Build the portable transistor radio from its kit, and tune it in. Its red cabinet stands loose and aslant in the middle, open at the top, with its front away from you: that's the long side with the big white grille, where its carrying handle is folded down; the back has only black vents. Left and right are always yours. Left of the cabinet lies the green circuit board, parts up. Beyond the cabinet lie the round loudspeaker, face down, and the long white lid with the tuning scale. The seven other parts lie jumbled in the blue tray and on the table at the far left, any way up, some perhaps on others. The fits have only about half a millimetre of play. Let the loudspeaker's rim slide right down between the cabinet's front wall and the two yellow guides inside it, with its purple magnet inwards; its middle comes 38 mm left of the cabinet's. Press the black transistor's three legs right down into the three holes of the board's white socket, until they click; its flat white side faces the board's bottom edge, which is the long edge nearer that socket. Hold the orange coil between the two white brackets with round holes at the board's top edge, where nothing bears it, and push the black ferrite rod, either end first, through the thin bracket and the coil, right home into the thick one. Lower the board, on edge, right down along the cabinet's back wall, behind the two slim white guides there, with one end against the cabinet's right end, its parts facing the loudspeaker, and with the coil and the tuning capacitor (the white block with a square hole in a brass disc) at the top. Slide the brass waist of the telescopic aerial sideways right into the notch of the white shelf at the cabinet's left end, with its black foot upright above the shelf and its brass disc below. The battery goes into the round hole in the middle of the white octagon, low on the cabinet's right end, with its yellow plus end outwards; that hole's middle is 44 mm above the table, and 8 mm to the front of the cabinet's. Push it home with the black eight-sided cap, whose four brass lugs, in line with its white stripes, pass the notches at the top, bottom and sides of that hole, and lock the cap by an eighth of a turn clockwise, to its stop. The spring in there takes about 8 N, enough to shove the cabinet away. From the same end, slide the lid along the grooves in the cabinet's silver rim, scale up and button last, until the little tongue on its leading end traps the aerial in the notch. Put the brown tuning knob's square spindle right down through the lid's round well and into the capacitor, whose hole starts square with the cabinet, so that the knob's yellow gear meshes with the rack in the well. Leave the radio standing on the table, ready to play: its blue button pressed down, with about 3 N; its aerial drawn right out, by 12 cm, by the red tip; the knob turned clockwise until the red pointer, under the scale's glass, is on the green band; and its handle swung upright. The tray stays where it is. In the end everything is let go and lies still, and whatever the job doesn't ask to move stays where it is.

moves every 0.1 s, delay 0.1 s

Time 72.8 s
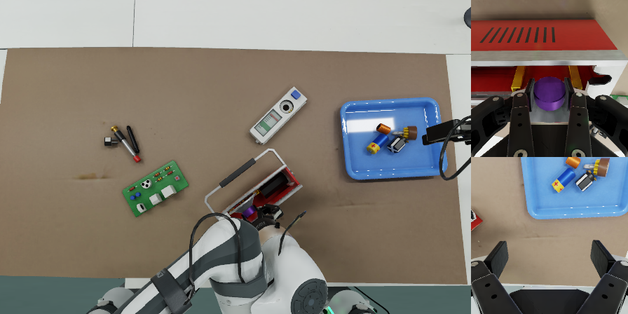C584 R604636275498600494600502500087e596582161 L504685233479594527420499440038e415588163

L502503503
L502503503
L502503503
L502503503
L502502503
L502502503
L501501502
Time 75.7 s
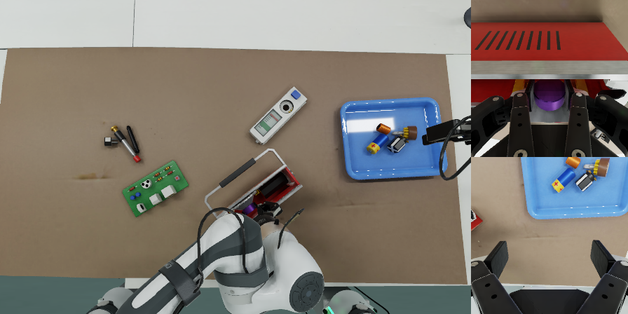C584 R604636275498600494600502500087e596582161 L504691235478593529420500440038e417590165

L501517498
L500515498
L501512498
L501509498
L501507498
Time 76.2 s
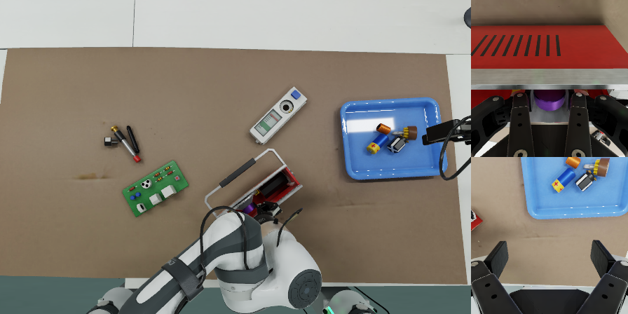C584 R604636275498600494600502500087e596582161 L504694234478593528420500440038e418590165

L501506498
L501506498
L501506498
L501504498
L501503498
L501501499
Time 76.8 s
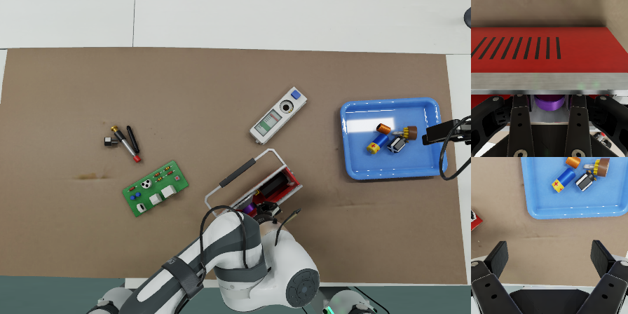C584 R604636275498600494600502500087e596582161 L504696234479594528420500440038e418590165

hold
hold
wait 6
L501500499500500500514
L501500499500500500507
L501500499500500500507
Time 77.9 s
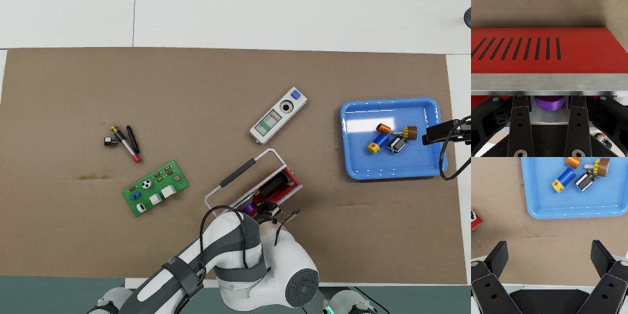C584 R604636275498600494600502500087e596582161 L504696234479594529420500440041e418590165

hold
hold
hold
hold
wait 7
L499484499
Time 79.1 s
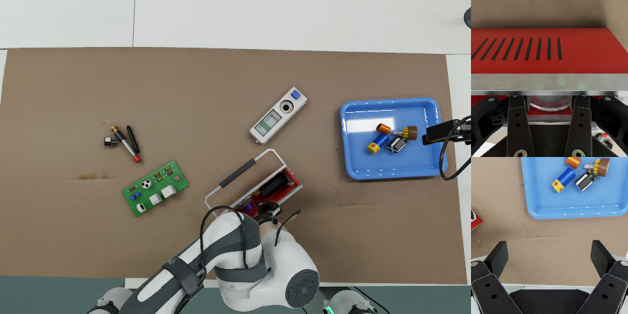C584 R604636275498600494600502500087e596582161 L505696234480594529420501440045e417590165

L499467499
L500451500
L499439502
L496434503
L494433503
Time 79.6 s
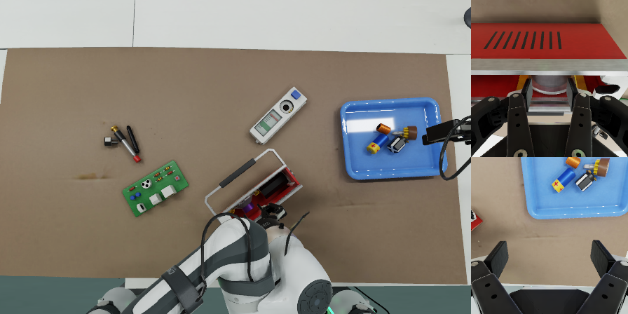C584 R604636275498600494600502500087e596582161 L506685233478593529421500439045e417589164

L480454509497498497500
L467477514495494495500
L457495519493492494500
L449505523493491493500
L447508523493490492500
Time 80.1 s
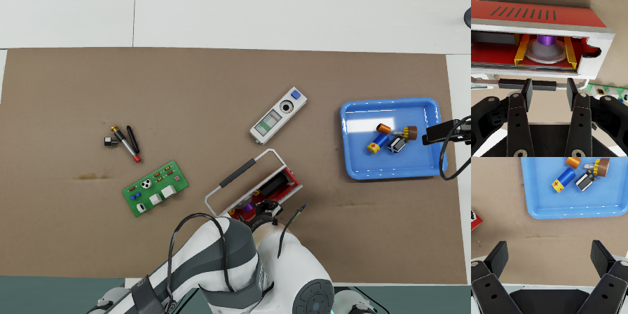C584 R604636275498600494600502500087e596582161 L500674236479595524425500433045e412587161

L448507521494490491500
L448505519495490491500
L449503518495491490500
L450503517496491490500
L450503517496491490500
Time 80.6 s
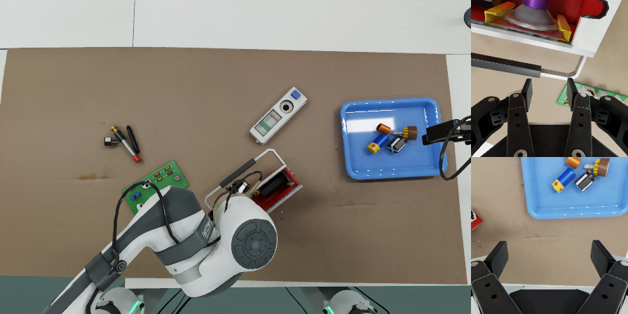C584 R604636275498600494600502500087e596582161 L484679245482598513437499422045e406585161

L449503517496490490500
L451503517495490490500
L451504518495490490500
L451504518496490490500
L453504518496490490500
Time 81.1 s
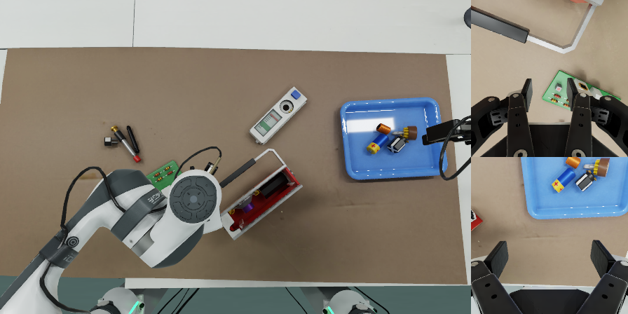C584 R604636275498600494600502500087e596582161 L467683252489599504450497414045e401584161

L453504518497490489500
L453503518497490489500
L453503518497490489500
L452502518497490490508
L453503518497490490508
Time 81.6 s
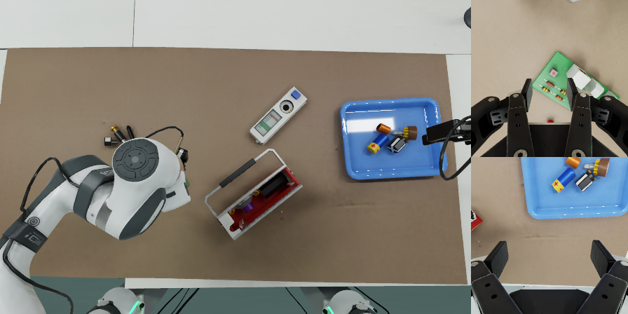C584 R604636275498600494600502500087e596582161 L451687259497600495463495407045e397584162

L455503519497490490507
L455505520497490490500
L455506521497489490500
L455508522497489490500
L455510523496489490500
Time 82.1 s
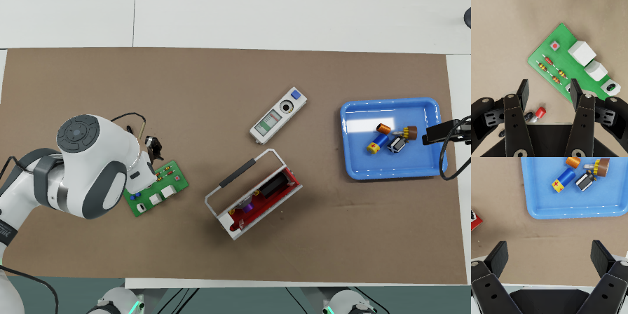C584 R604636275498600494600502500087e596582161 L435690265508599490478492403053e394584164

L455510525496490491500
L456509526496490491500
L456508528496490491500
L456507529496489491500
L456507529496490491500
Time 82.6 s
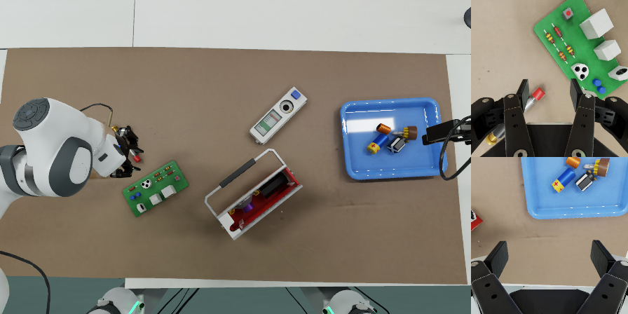C584 R604636275498600494600502500087e596582161 L419695271518597485492486401053e393586170

L455507529496490491500
L454507530496490491500
L454507530497490492500
L453507530497489492500
L453507530497489492500
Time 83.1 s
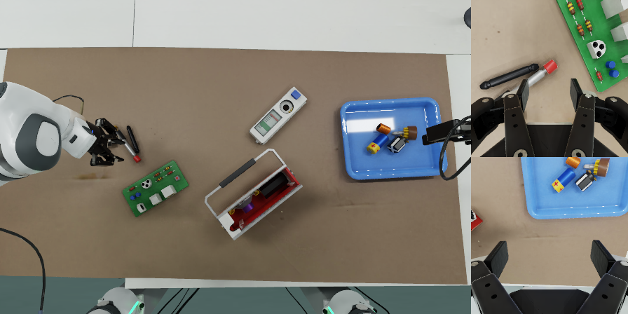C584 R604636275498600494600502500087e596582161 L404699279529594481506479402053e391590180

L456506528497490492500
L465504524499494493500
L470503522500495494500
L474501520500496495500
L475500519500496495500
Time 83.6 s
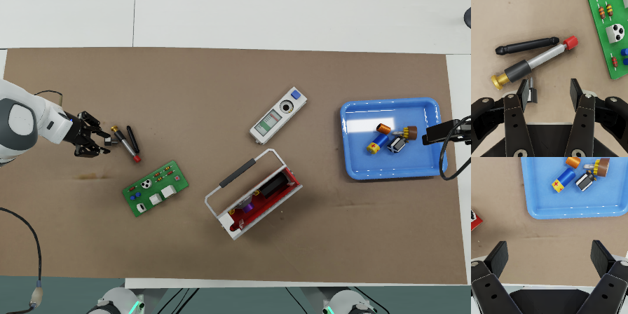C584 R604636275498600494600502500087e596582161 L392703285538590480516472405053e388595189

L476499517501496496500
L477499516501497496500
L480498514502497497500
L481498513502498497500
L482497512502498497500
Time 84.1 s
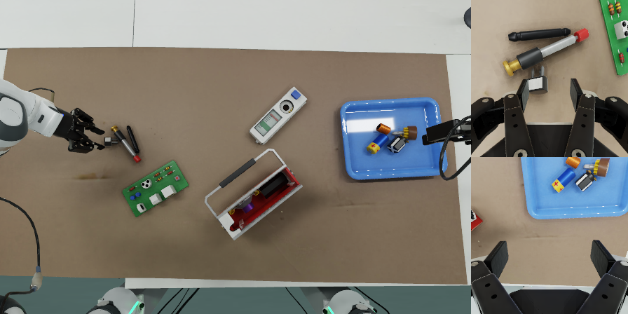C584 R604636275498600494600502500087e596582161 L387704288542589480521469407053e386599194

L482497512502498497500
L483497512502498497500
L485497510502499498500
L487497509502499498500
L489496508503500498500
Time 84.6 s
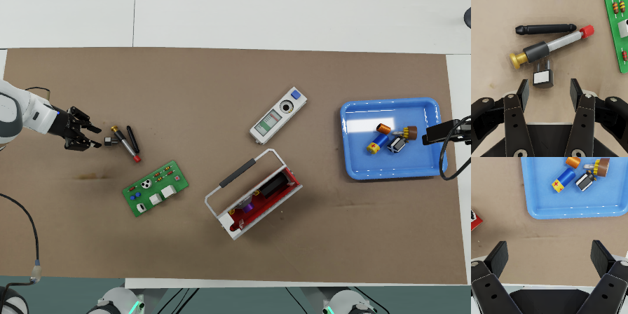C584 R604636275498600494600502500087e596582161 L384705289543588479522467408053e385600196

L490496508503500498500
L490495507503500499500
L490495507503500499500
L491496505503500499500
L494498503
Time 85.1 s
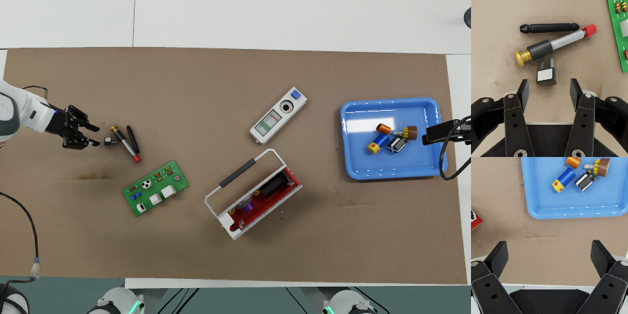C584 R604636275498600494600502500087e596582161 L382704291544588481523468408053e384601196

L498500502
hold
L502501500
L502501500
L502500500
hold
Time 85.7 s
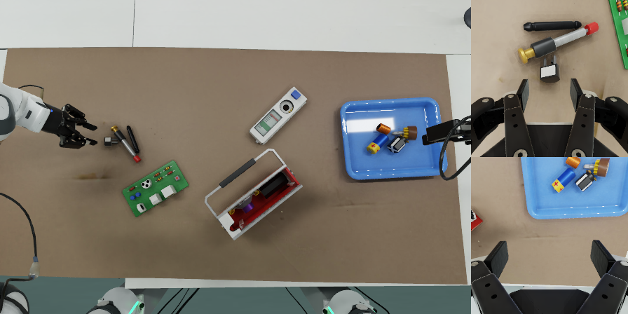C584 R604636275498600494600502500087e596582161 L381704292545588482522470407053e384601197

hold
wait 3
L503507498497500501500
L507513498495500501500
L507514498495500501500
L507516498495499502500
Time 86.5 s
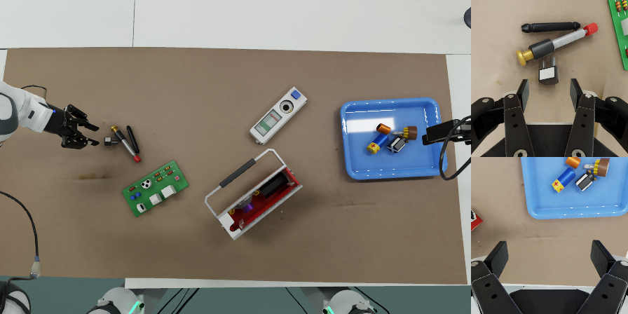C584 R604636275498600494600502500087e596582161 L383705291545587480521468408053e385602197

L507514498496499502500
L506512498497498502500
L504508499498498501500
L504507499
L504508499
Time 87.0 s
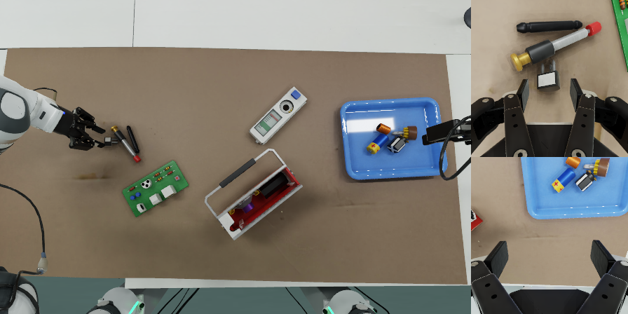C584 R604636275498600494600502500087e596582161 L385710290544587477520465408053e386604199

L505509499
L506511498
L506510498
L505507498
L504505499
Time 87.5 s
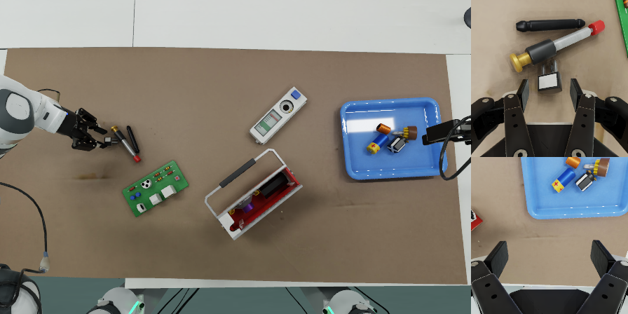C584 R604636275498600494600502500087e596582161 L385712290544587477520465409053e386604200

L504503499
L504502499
L504502499
L503502498
L502500498
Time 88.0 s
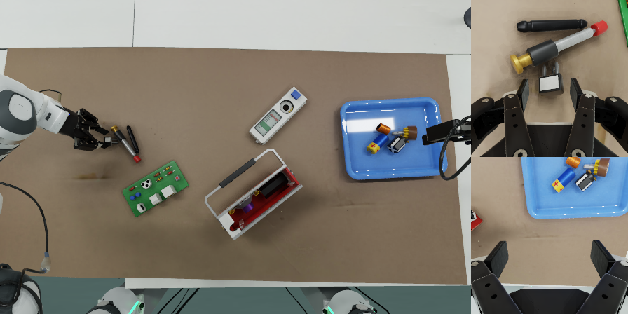C584 R604636275498600494600502500087e596582161 L386713290544587477521465409053e386604200

L501498498
L500497498
L500496498
L500496498
L500496498
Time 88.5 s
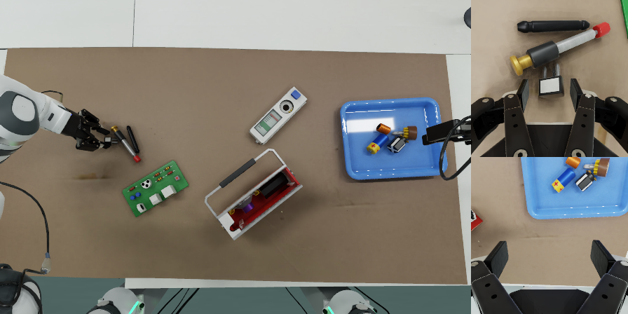C584 R604636275498600494600502500087e596582161 L386714290544587477522465409053e386604200

L500497499
hold
hold
hold
hold
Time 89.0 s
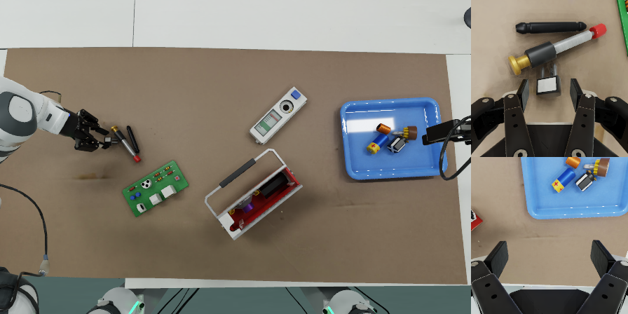C584 R604636275498600494600502500087e596582161 L386713289544587478523465409053e386604199

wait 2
L499501500500500501460
L499501500500500501460
L499501500500500501460
L499501500500500501465
L499501500500501501470
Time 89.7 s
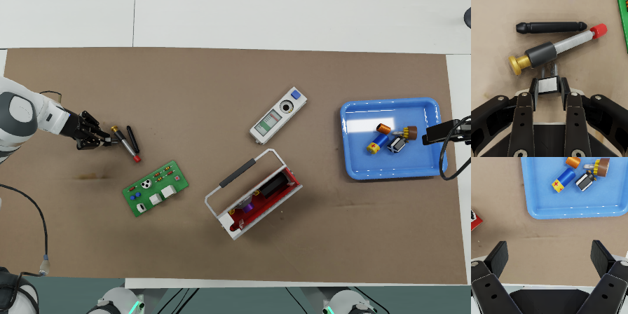C584 R604636275498600494600502500087e596582161 L386713290544587478523465409031e386603199

L499501500500501501470
L499501500500501501470
L499501500
L499501500
L499501500
L500501500
L499483500
L499465500
L500448500
L500436498
L499450497
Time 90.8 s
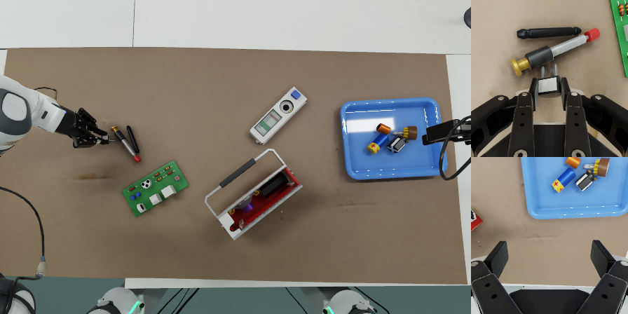C584 R604636275498600494600502500087e596582161 L387706290543588479522467408031e386602197

L498468496
L497487496
L497497496497500499490
L497500497497500499490
L497500497497500499490
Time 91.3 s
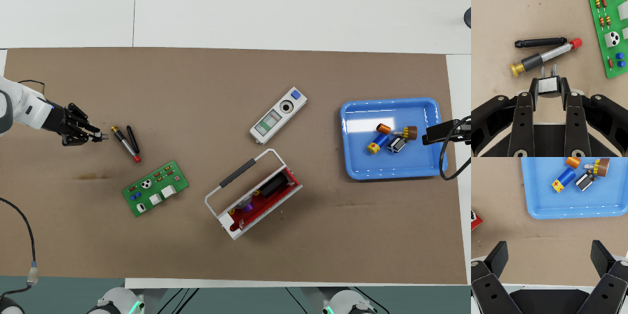C584 R604636275498600494600502500087e596582161 L387695290543588479522467408031e385598193

L496500499
L497500501
L498501503
L499501504
L500501504
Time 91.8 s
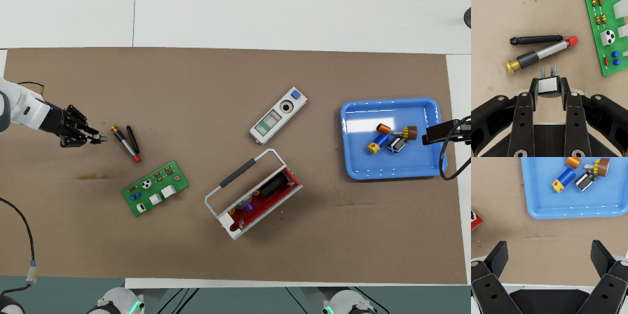C584 R604636275498600494600502500087e596582161 L386695289544587477522465409031e385599194

L500500503
hold
hold
hold
hold
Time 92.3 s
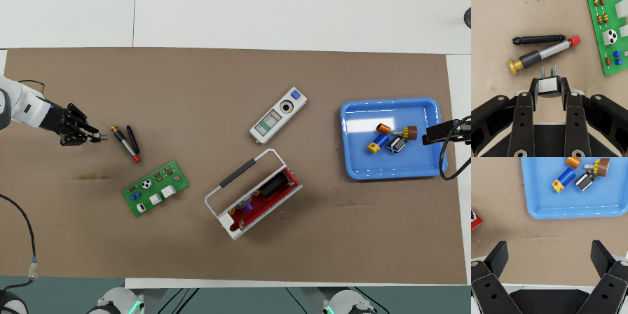C584 R604636275498600494600502500087e596582161 L386695290543587477522465409031e385600195

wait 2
L501499499
L501499499
hold
L507500493496494504490
L512501487493489509490
L518502482490485513490
L521502476488484515490
L521501474489483517490
L518501473489483517490
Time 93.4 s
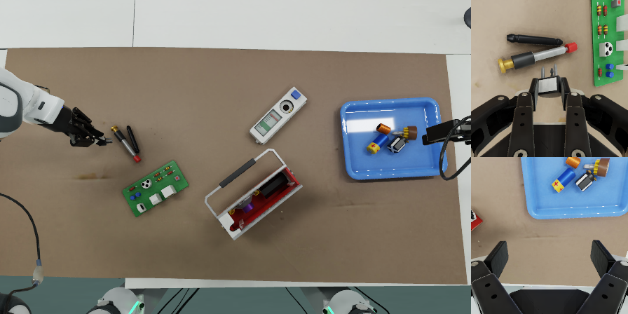C584 R604636275498600494600502500087e596582161 L392697286537588472542457420031e388599194

L516501473489483517490
L514501473489483517490
L514502473489483517490
L514501472489483517490
L515501471489483517490
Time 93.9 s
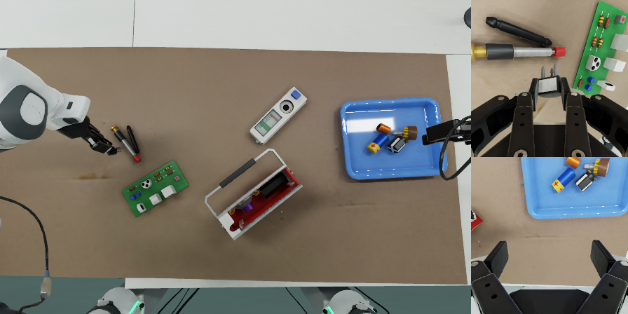C584 R604636275498600494600502500087e596582161 L398697280528590465565456438031e392597191

L515500471488483517490
L515499471488484516490
L514499472488484516490
L514500473488484517490
L513501474488484517490
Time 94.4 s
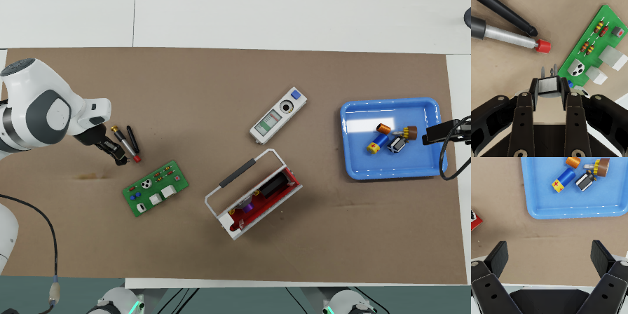C584 R604636275498600494600502500087e596582161 L405698272520587456585462463031e396596190

L514502474488484517490
L514503475488484517490
L513505476488484517490
L513506477487484518490
L511507479488485517490
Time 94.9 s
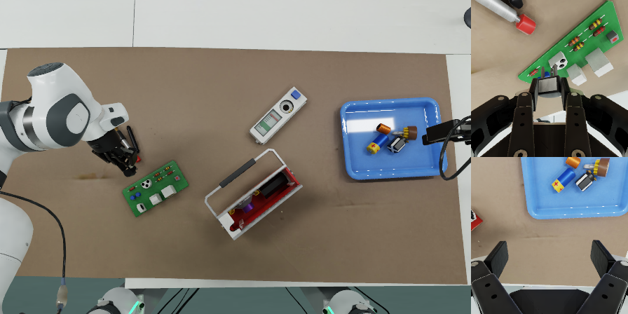C584 R604636275498600494600502500087e596582161 L413697263515582445596475489031e399597189

L510507483489487515490
L508506487491489513490
L505505493494493509490
L504504495496494508490
L505503496496495507490
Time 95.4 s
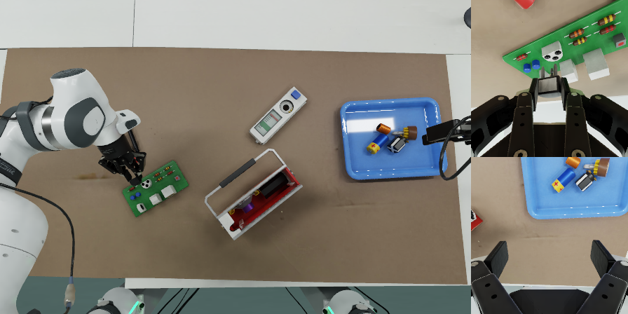C584 R604636275498600494600502500087e596582161 L416699257512577438599490507031e401598191

L506502495496494507490
L508502495495494507490
L508503495495494506490
L508503497496495505490
L506504499497496503490
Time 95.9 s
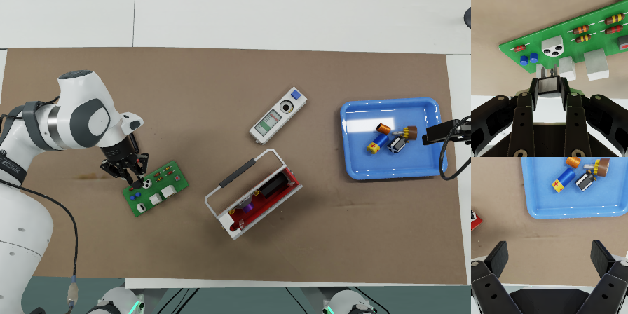C584 R604636275498600494600502500087e596582161 L418698254511575434599498514031e402598191

L506503501499498502490
L505503502
L505502502
L505502502
L505502502
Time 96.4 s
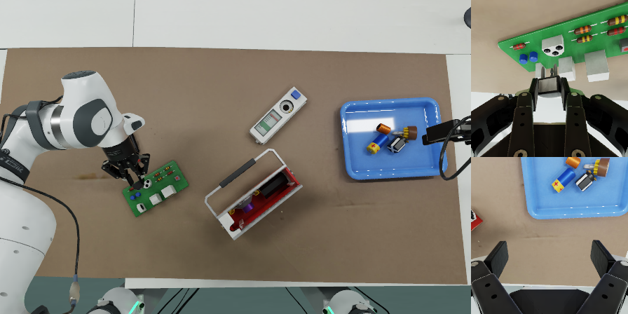C584 R604636275498600494600502500087e596582161 L418699253510574434599501516031e403599192

L504502501
L503502501
L502501501
hold
hold
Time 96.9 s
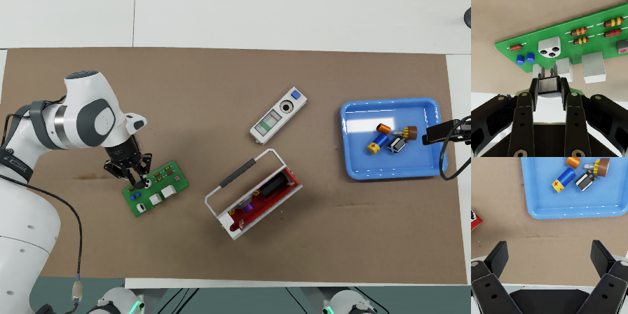C584 R604636275498600494600502500087e596582161 L419700254510574434599501517031e404599192

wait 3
L500503499
L500506499
L500508500500500499490
L500511500
L500513500
L499513501
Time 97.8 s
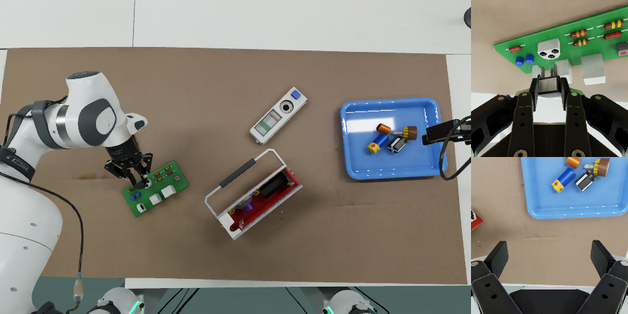C584 R604636275498600494600502500087e596582161 L420701254511573433599501517031e404600193

L499511501
L499508501
L499506501
L499504501
L499504501
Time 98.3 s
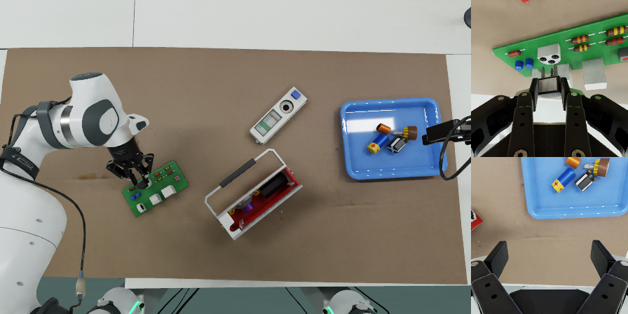C584 R604636275498600494600502500087e596582161 L420703254510573433598502517031e405601194

L499504500
L499503499
L499502498
hold
hold
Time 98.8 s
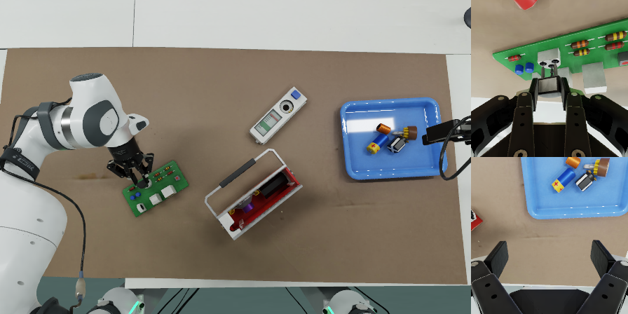C584 R604636275498600494600502500087e596582161 L419704254511574433599501517031e405601194

hold
L501498499
L501498499
L501498500
L500498500
